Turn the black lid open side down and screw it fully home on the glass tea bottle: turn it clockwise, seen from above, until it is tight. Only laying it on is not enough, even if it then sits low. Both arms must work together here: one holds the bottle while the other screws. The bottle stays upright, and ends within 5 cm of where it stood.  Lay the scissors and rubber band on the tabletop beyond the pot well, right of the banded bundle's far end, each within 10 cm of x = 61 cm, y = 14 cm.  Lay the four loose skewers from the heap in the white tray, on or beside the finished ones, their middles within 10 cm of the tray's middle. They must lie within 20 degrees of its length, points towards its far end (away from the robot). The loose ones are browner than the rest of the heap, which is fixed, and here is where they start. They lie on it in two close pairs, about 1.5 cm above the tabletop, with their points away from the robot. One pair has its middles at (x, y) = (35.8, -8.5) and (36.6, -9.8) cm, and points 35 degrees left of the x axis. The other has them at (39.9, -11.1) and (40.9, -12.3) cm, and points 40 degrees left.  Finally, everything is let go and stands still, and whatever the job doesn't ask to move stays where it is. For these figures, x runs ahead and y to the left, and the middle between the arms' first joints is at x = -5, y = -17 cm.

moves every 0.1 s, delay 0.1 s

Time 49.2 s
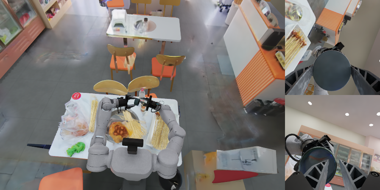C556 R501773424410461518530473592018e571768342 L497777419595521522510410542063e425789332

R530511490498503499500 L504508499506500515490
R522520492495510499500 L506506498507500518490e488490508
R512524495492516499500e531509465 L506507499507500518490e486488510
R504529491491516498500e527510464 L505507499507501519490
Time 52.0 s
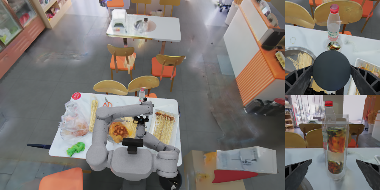C556 R508831425511521597599501488079e561794317 L512795420493582557599500513063e440739367

R501502507499503500500 Le501474502
R502502506499502500500 L497495504
R502502506499502500500
R502501504 L501502499e502480500
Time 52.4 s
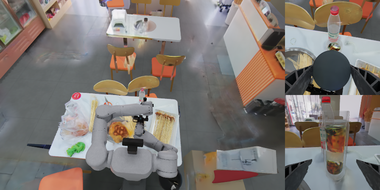C556 R509833427514523596599500485079e558794318 L512795420492582557599500513063e440734367

R502501504 Le503474500
R503502505 L498497503
R502501505
R501500503 Le503484499
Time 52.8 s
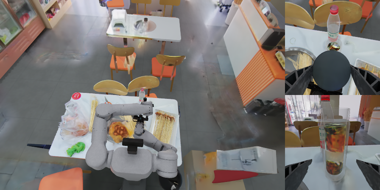C556 R509834428515523596599500485079e557794319 L512795420492582557599500513063e441730367

R501499502 Le503484499
R501499502 L499498502
R501499501
R501499501
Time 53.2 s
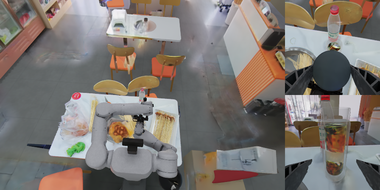C556 R509834428515523596599500485079e557794319 L512795420492582557599500513063e441727367

hold
hold
hold
hold
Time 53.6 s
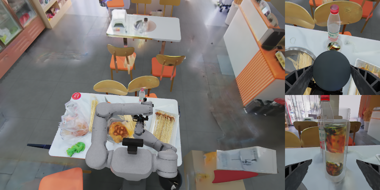C556 R509833429515523596599500485079e557794319 L512795420492582557599500513063e441727367

hold
R502502509
R504504518
R506504526
R505505528 Le504483498
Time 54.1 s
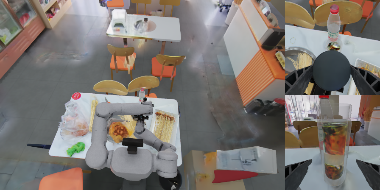C556 R510835433515523596599500485079e555793321 L512795420492582557599500513063e442726367

R503502519 Le505480498
R502502516 L497501504
R502503516 L499509501
R503502515 L499511501
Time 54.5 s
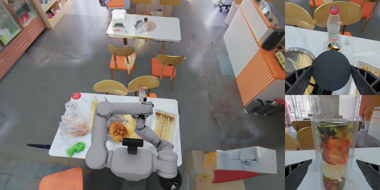C556 R512837442515523596599500485079e551791326 L512796421492581558599500513063e443723367

R501502512 L499510501e506493499
R500502510 L499509501e506491499
R501501509 L498506502
R500500506 L499504501
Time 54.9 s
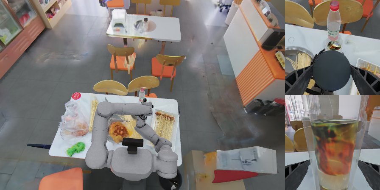C556 R512837446515523596599500484079e548790329 L512799421492582557599500513063e443723367

R500500502500500500460 L499505501
R499500500500500500460 L499506501
R499500500500500500460 L499507501
R499501500500500500460 L499507500
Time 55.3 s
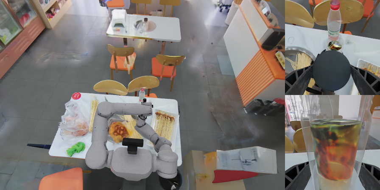C556 R512837447515523596599500484063e547790329 L512800422492582557599500513063e444723367

R499501500500500500460 L499507500
R500501500500500500460 L499505500499499500490
L499503500
L499502500
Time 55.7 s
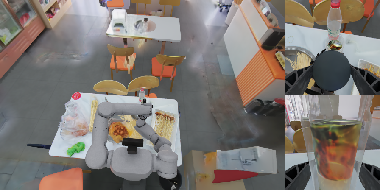C556 R512837447515523596599500484063e547790329 L512802422492582557599500514063e444724367

L500502499
L500502499
hold
hold
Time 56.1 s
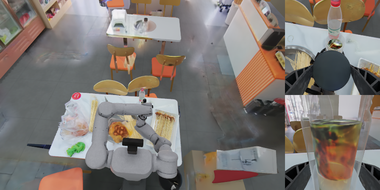C556 R512837447515522596599500484063e547790329 L512802422492582557599500514063e444723367

hold
hold
hold
L501500510
L503500519
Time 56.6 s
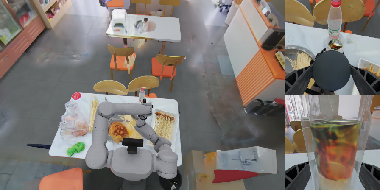C556 R512837447515522596599500484063e547790329 L512802423492582557599500514063e446723367

L503501526
L504502528
L501503525
L499504521
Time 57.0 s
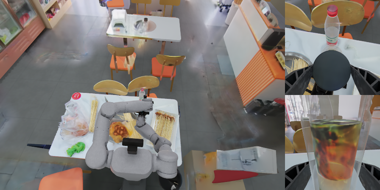C556 R512837447515522596599500484063e547790329 L513802433492582557599500514063e449725367

L498506514
L498507510
L499510506
L499511505
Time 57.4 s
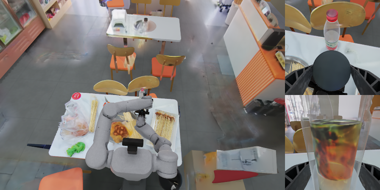C556 R512837447515522596599500484063e547790329 L512804439492582557599500514063e451727367

L499512505
L499512506
L498514503
L499515500
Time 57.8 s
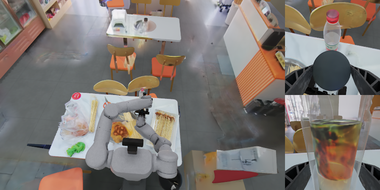C556 R512837447515522596599500484063e547790329 L512807442492581558599499515063e453730367

L500512499
L500510499
L500509500
L500507500
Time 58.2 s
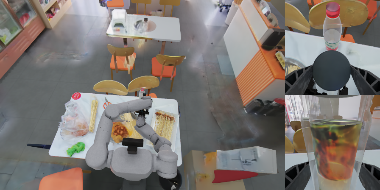C556 R512837447515522596599500484063e547790329 L512811442492582557599500514063e454731367

L500507499
L500507499
L500507499
L500505499
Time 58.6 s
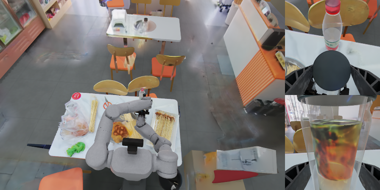C556 R512837447515522596599500484063e547790329 L512813442492582557599500514063e454733366

L500503499
L500502499
L500502499
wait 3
R499501500500498500490 L500501500500508500490
R499501500500496500490 L500502500500516500490
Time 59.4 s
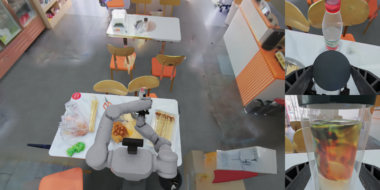C556 R512837447515522596599501485063e547790329 L512814442493582557599500512063e453733366

R499501500500495500490 L500500499500519500490
R499501499500495500490 L499500499500519500490
R499501499500496500490 L499500498499518500490
R499501499499495499490 L499500498499518500490
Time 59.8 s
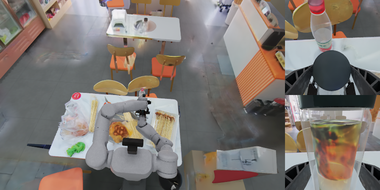C556 R512837448509522597600501490063e550790329 L512814443508581557599500486063e446730367

R499501499499495499490 L499500499500519500490
R499501499500495500490 L500500499500519500490
R498501499500495500490 L499500499499518500490
R498501499500495500490 L499500498499518500490e487500499
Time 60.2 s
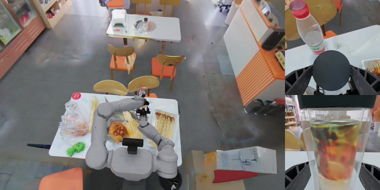C556 R512837448502522597600501497063e553789328 L512814443525582552590500456063e439728367

R498501499500495500490 L499500499500519500490e489501499
R499501499500495500490 L500500499499518500490
R499501499500495499490 L499500499499518500490
R498501499500495499490 L499500499499518500490
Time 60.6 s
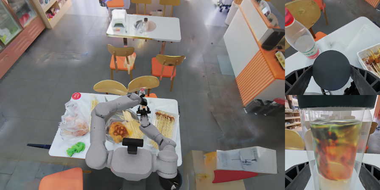C556 R512837448496522597600501504063e556789328 L513814442538582543574501433063e437727367

R498501499499495499490 L499500499499518500490
R499501499499495500490 L500500499500518500490
R500501499500495500490 L501500499500519500490
R500501499500496500490 L501500499500519500490
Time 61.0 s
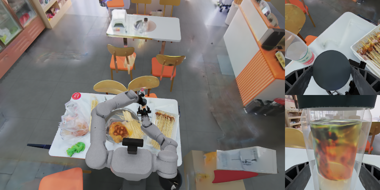C556 R511837447490522597600501510063e558789328 L512814442548582533556500417063e438727367

R500501500500496499490 L501500500500518500490
R500501500500496499490 L501501499500518500490
R501501500500495499490 L502500499500519500490
R501501499500495499490 L502500499500519500490
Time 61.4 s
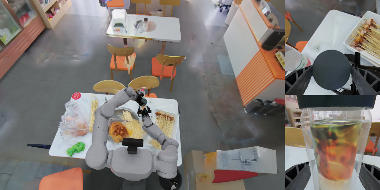C556 R510837447485522596599501515063e560788328 L512814442555582519532500405063e443730367

R501500499500497499490 L503501500500511500490
R499500499 L502501501
R498500500500499499521 L501501501501500501519
R497499500500499500521 L500500501501500501519
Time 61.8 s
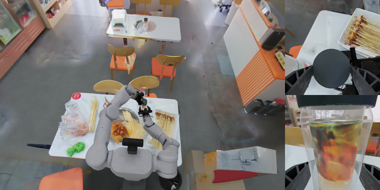C556 R511838447482523596598501518064e562788328 L513814442557582511520500402064e450735367

R497499500500499500518 L500500500500500500516
R499496501 L499498501
R500494495 L495491500
R502493489 L490484499
